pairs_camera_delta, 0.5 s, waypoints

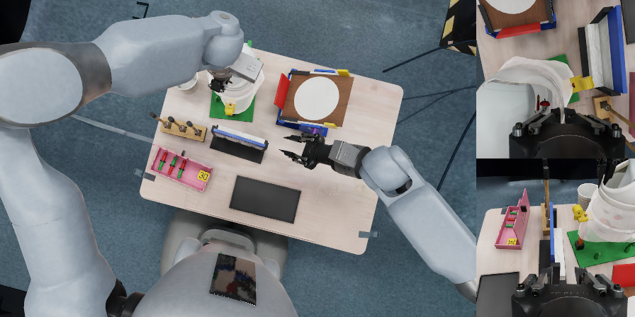R 129 -39 919, -63 -20 75, 35 -94 4, 34. L -39 -201 917, -1 7 100, -42 90 -7, 7. Camera 1138, 0 -5 -100

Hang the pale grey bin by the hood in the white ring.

R: position x=+0 y=+0 z=+0 rotation rx=+0.1 ry=-0.1 rz=-0.1 grip=+1 | L: position x=+0 y=+2 z=+46 rotation rx=+0.0 ry=-0.2 rz=+0.2 grip=-7
